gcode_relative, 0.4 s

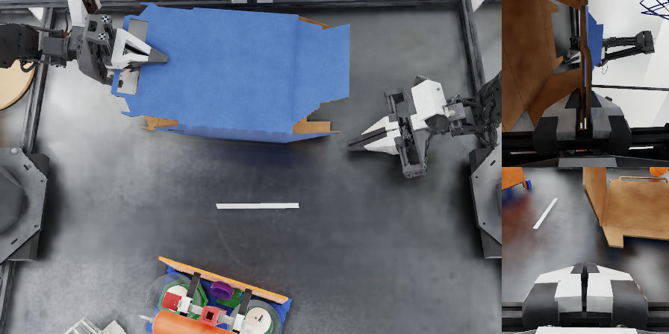R 108 -176 21, -11 91 -40, 99 11 -1, 0. L 219 157 133, -7 -99 -14, -2 -14 99, 2. Camera -173 -7 781, 30 2 -95, 0 -100 -2

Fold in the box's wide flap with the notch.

T1 G91 G1 X-0.7 Y0.1 Z-0.3 A-0.2 B0.1 C0.2 S0.0
T2 G91 G1 X-0.3 Y-0.2 Z-0.9 A0.0 B0.0 C0.0 S0.0
